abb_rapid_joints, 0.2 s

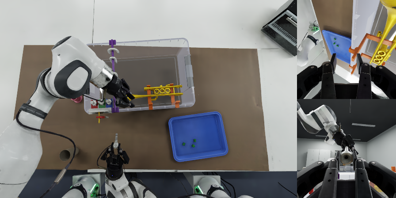R joints 60 41 26 -110 -121 50 137, 329 144 240, 84 -11 52, -14 -99 2, 27. L joints -4 21 -21 -83 -31 90 -119, 531 74 257, -41 -52 -75, 86 5 -51, 42. Camera 460 4 891, 13 -1 -99, 1 -100 1
T_ROB_R: MoveAbsJ [59.6,41.1,25.6,-109.8,-121.3,50.3,136.8], vmax, fine, tool0;
T_ROB_R: g_MoveTo 27.1;
T_ROB_L: MoveAbsJ [-4.0,21.4,-21.3,-83.3,-31.4,90.3,-118.6], vmax, fine, tool0;
T_ROB_L: g_MoveTo 42.4;

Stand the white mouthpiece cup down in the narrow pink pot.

T_ROB_R: g_MoveTo 0.4;
T_ROB_L: MoveAbsJ [1.0,18.7,-21.2,-87.3,-36.8,82.3,-117.0], vmax, fine, tool0;
T_ROB_L: g_MoveTo 29.9;
